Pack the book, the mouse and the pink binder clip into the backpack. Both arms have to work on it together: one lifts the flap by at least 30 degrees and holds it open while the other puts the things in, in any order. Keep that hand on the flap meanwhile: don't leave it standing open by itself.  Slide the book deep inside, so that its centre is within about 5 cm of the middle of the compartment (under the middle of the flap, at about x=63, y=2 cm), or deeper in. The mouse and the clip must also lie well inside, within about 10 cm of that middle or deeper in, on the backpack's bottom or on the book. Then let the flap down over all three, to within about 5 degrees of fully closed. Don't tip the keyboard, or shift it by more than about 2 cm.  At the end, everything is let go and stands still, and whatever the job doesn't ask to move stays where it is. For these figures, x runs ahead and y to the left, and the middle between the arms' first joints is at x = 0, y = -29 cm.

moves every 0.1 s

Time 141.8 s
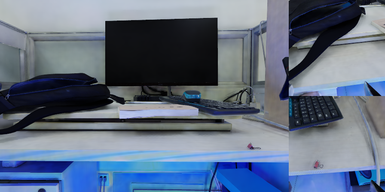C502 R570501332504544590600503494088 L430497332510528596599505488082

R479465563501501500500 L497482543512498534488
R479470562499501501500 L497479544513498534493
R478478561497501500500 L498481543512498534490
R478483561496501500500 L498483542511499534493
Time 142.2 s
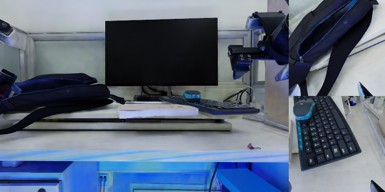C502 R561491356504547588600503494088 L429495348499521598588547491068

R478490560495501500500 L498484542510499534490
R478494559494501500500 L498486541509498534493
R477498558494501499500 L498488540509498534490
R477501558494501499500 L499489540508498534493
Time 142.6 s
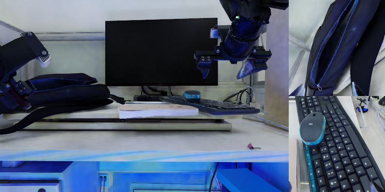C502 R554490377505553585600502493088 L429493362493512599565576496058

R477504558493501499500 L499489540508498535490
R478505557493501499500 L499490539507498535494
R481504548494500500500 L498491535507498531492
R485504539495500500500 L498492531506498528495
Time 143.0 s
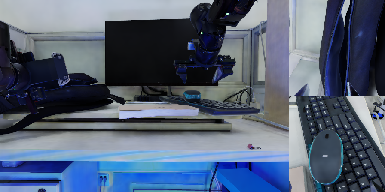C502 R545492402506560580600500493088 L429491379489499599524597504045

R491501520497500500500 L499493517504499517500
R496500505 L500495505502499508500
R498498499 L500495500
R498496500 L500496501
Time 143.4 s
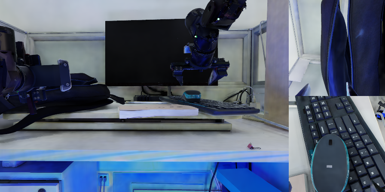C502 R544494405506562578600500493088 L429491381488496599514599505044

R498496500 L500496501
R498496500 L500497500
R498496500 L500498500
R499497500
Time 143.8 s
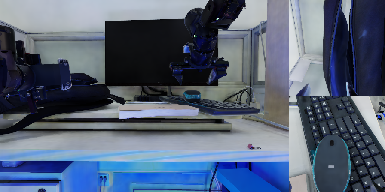C502 R543493405505562578600500493088 L429490381488495599513599506044

R500498500
hold
R501498500
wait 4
R501509508 L499500509502500500500
R501520517 L498501517503500500500
R501528521 L498500519505501500500
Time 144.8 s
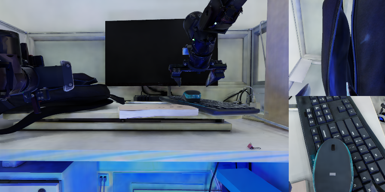C502 R543495408505561579600500493088 L429490385488493599514599508044

R501530520 L497498516507501500500
R500520517 L498496515508501500500
R499513514 L498495515509501500500
R498508508 L499495515509501500500
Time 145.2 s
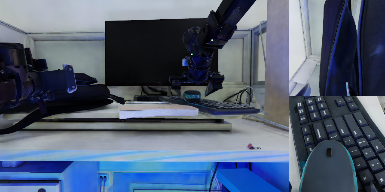C502 R544503413506562578600500492088 L428490391488484598514597517044

R499505504 L498496514508500500500
R499504502 L499497508504500500500
R499504502 L499502503
R499503501 L500504501
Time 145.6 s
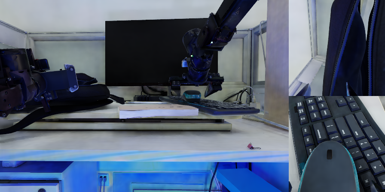C502 R544504414506562578600500492088 L427488394488476596514596525044

L500504501
R500500500500499500460 L500504501499501500460
R500500500500500500460 L500504501499501500460
R500501500500500500460 L500502501499501500471
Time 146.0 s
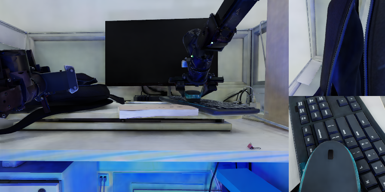C502 R543504415505562578600500493059 L427489395488477597514596525007

R500501500500500500460 L500500500500500500491
R500500500500500500460
R500501500500500500460
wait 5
R500486499 L498496500500501495496
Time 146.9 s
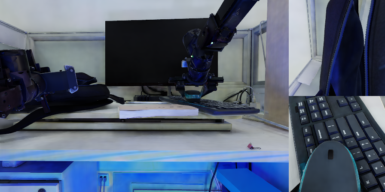C502 R543504415505562578600500493059 L427488395488477597514596525005

R499470498 L497492500500501490496
R483468486500499500490 L495489499500502485496
R467470474501498500490 L494487499500502484496
R452483464501496500490 L493486498501502482496
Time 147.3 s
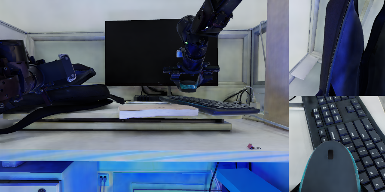C502 R536496409504562578600499496059 L425484394485478596531592525005

R451494461500496501490 L492485498501502481496
R455496462500498501490 L489485498501503479496
R457492465502499501490 L487484498501503478496
R459496467 L486485498501503477496
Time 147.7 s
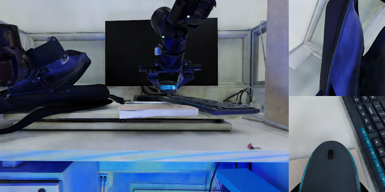C502 R519497396500564577600499501059 L421478394482480596551582526005

R463502470502499501490 L485485498501503476496
R480514483 L484487498501503476496
R494520495 L484488498502504476496
R503518503503503501490 L483490498502504476496
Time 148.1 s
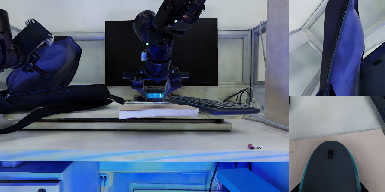C502 R509504387497563577600499504059 L414472393479485596576559526005

R504516503502502500490 L483491498501504477496
R502506502 L484493499501504478496
R501499502 L485495499501504479496
L486496500501503481496
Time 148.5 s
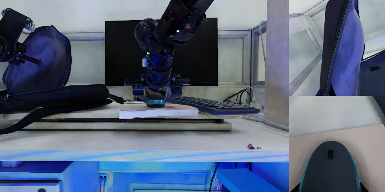C502 R509507388498562578600500503059 L406470392477489597590536525005

L487497500501503483496
R502499501500501500520 L489498500501503485496
R501499500500501500520 L491499500501503486496
R501500500500501500517 L496499501501502492496
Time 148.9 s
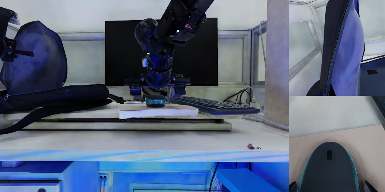C502 R510507388498562579600500503076 L401469391477492597595518525005

L501500501500502496496
L503500501
L504500501
L504500501
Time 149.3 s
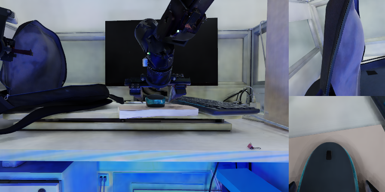C502 R510507388498562579600500502077 L400469391476492597596516525005

L504500501
L504500501
L504500501
L504500501
L504500501
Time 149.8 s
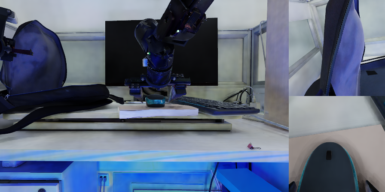C502 R510507388498562578600500502077 L400469391476492597596516525005

L504500501
L504500501
L504500501
R500487492 L503500501
R500474484 L503500501
R511467473500501500500 L503500501
R522470466 L503500501
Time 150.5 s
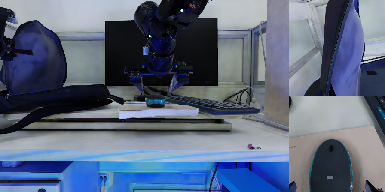C502 R511498381498562578600500503077 L400469391477492597596516524005

R541488460498504499490 L503500500
R550500458497504499490 L503500500
R555505458497504500487 L503500500
R554504459498504501492 L503500500
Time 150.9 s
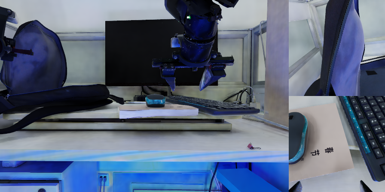C502 R528498366503566576600498498065 L400469391477492597596516524005

R551502459498503502489 L502500500
R550503459498503501493 L502500500
R550508459497502500489 L502500500
R550512458496502500493 L502500500
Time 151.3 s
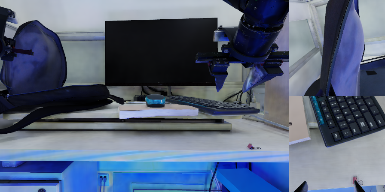C502 R550499348506567574600501492050 L400469391477492597596516524005

R536528470496502500494 L502500500
R522541481497502499500
R507546492498500500500
R501540500500501501500
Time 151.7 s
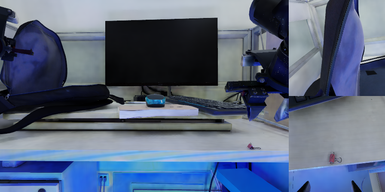C502 R558514340509572569599499489046 L400469391477492597596516524005

R498521504
R499506503
R499498503
hold
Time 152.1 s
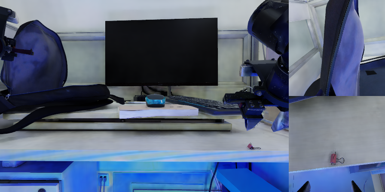C502 R558517341508571570599500488046 L401469391477492597596516524005

hold
hold
R502510507
R503518515
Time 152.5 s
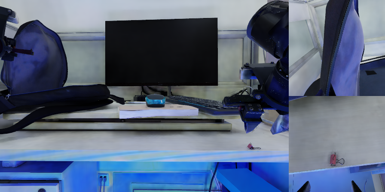C502 R558520342509571570599500487046 L401469391478492597596516523005

R502520519
R501517521
R500512519
R499509516
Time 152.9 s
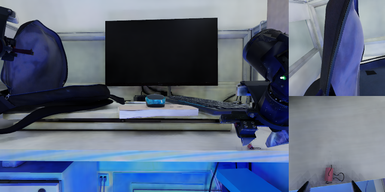C502 R559528348509571569599500487046 L401469391478492597596516523005

R499506513
R499506511
R500503506
R499500503
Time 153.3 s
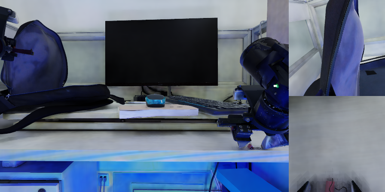C502 R560529351509571570599500487046 L401469391478492597596516523005

hold
hold
R499500500499499500460
R499500500500499500460
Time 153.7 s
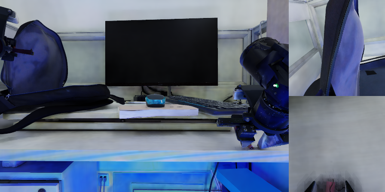C502 R559529351509571570599500487023 L401469391478492597596516523005

R500500500500499500467
R500500500500499500487
R500500500500499500492
R500500500500500500492
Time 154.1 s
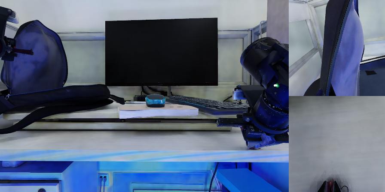C502 R559529352508571570599500488009 L401469391478492597596516523005

R500500500500500500492
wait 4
R500484497500502500492
R500468494500503500492
R501451496500505500492
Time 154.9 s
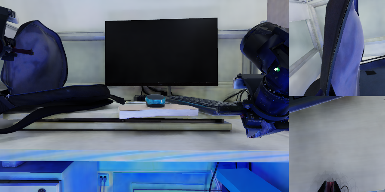C502 R559521351509570571599501487009 L401469391478492597596516523005

R502445496498507499492
R501443496498508499492
R500445495497509499492
R483461505497508499492
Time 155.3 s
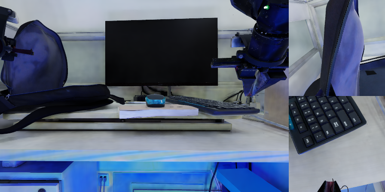C502 R557499352514569570598501479009 L401469391478492597596516523005

R467475515497507499492
R454492521498506499492
R453497523499507499492
R452498525500506500492
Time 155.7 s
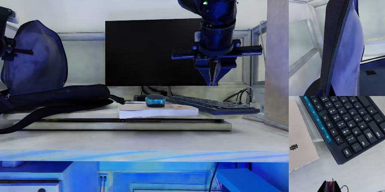C502 R538495361518571568597500474009 L401469391478492597596516523005

R452497526500506500492
R452497526500506499492
R452498525500506499491
R452498525500505499491
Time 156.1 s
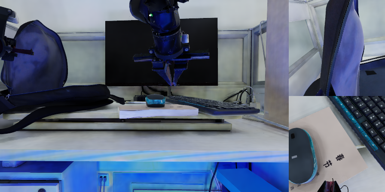C502 R518495373521571567595501470009 L401469391478492597596516523005

R453498525500505499491
R453498524500505498492
R454499523500506498492
R467510518500505497491
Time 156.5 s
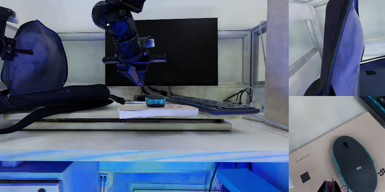C502 R497495384522571567594502466009 L401469391478492597596516523005

R481522513499504497492
R496527509499503497492
R503526506500502497491
R504518506
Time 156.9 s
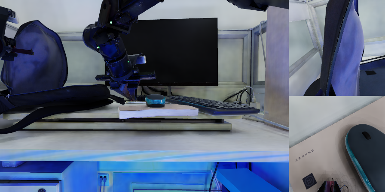C502 R494506387526572564593499464009 L401469391478492597596516523005

R502513506
R502505503
R502499502
R503495502
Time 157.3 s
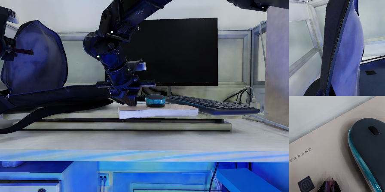C502 R494510387525572565593500464009 L401469391478492597596516523005

R503494502
R503495502502501499522
R503495501501501499522
R503496501501501499516
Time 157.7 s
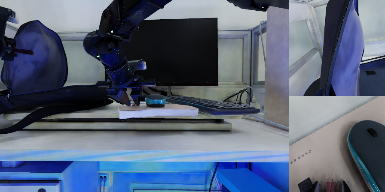C502 R494509388526571565593500463028 L401469391478492597596516523005

R502496500
hold
hold
hold
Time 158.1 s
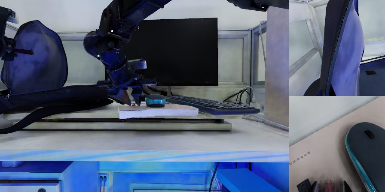C502 R494509388527571565593499463029 L401469391478492597596516523005

hold
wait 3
R498484494
R496468488500499499500
R500468477499494486514
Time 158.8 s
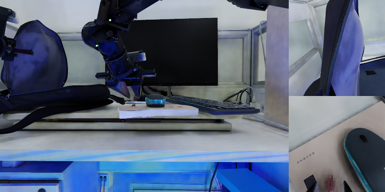C502 R494501386528570566593497464032 L401469391478492597596516523005

R506478469497489473514
R511491465495486464521
R513496467495486462515
R514494469496486462522
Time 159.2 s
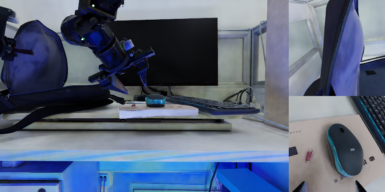C502 R497497373543558569588457481058 L401469391478492597596516523005

R513492470497485462515
R512492470497485462521
R511492472497485462514
R508501480497487465512
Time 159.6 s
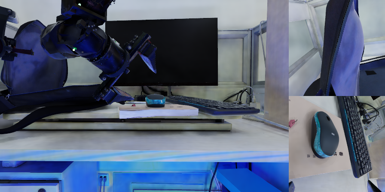C502 R501495362553539576560420499083 L401469391478492597596516523005

R506510487498488467506
R503521495498488470500
R500525499498489471500
R497524502499490475500
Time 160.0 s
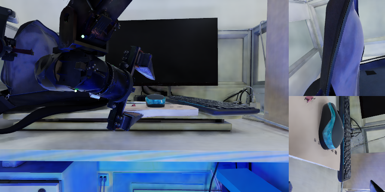C502 R503503359552522583526404509087 L401469391478492597596516523005

R497523502499491476500
R497513501499494485500
R496501502500497494500
R498495501
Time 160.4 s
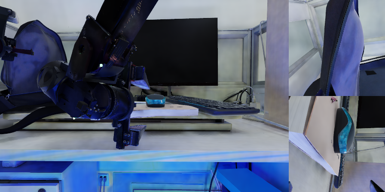C502 R502508360549515586509401512087 L401469391478492597596516523005

hold
hold
hold
hold
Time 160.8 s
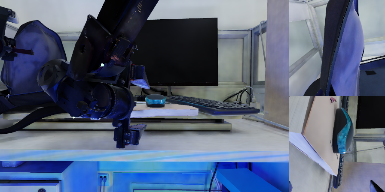C502 R502508360549514586508401512087 L401469391478492597596516523005

hold
hold
R492500510
R484501520
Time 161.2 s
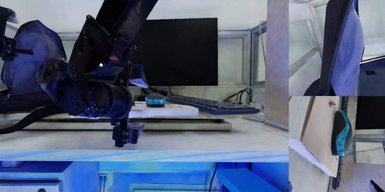C502 R500507362548514586508401511087 L401469391478492597596516523005

R481502526
R483505527
R485505523
R487505520
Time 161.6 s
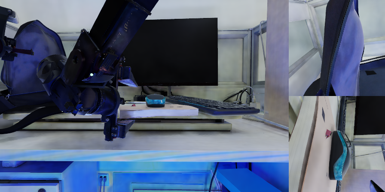C502 R494506370550513586508401510087 L401469391478492597596516523005

R492505512
R496506506
R498506503
R498506503
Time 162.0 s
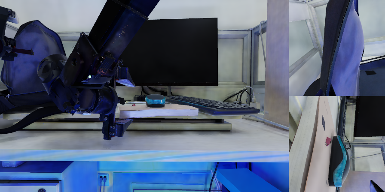C502 R493506372550513586507401510087 L401469391478492597596516523005

R498506503499499501460
R498506502499499501460
R499504502499499501460
R500499501501501501460
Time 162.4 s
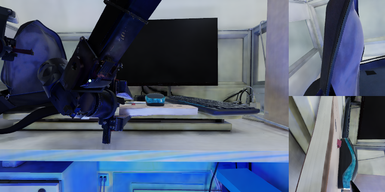C502 R493509373548515587508401513043 L401469391478492597596516523005

R502496500502502500460
R502495500502502500472
R502496500502501500482
R502497499501501500482
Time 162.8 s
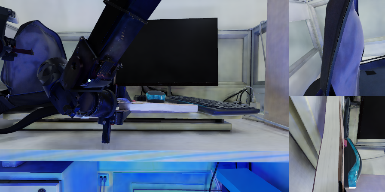C502 R492509373548515587509401512018 L401469391478492597596516523005

R502497500501501500482
R502497500
R502498500
R501498499
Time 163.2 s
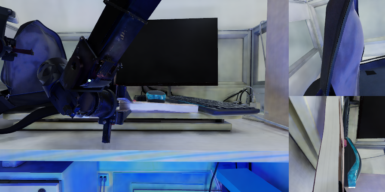C502 R493509373548514586508401512018 L401469391478492597596516523005

R500498499
hold
hold
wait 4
R500484500502496498490
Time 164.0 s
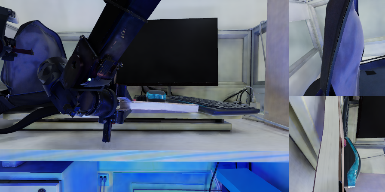C502 R493508372548514587507401512018 L401469391478492597596516523005

R500468500504492497490
R496451503507488498490
R493440503508486498490
R490439504509483498490
